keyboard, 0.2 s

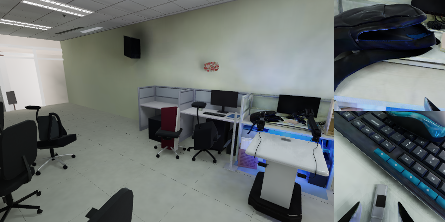R 2084 810 2441, 79 61 8, 11 -1 -99, 37. L 1485 734 2479, 59 19 78, 80 -20 -56, 88. Camera 901, 0 24 97, 100 0 0

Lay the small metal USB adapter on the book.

R> d5 f14 w1 x1
